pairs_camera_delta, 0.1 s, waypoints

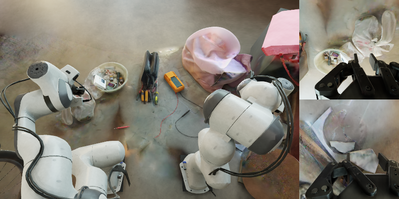R 602 95 1034, 2 48 88, -23 -85 47, 62. L -386 -24 890, -5 22 97, -99 13 -8, 31. Camera 1117, 1 -46 -89

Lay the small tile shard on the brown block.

R: position x=+38 y=-32 z=-16 rotation rx=+0.5 ry=-1.0 rz=+2.0 grip=-40 | L: position x=+0 y=+0 z=+0 rotation rx=-0.7 ry=+0.2 rz=+0.0 grip=-1
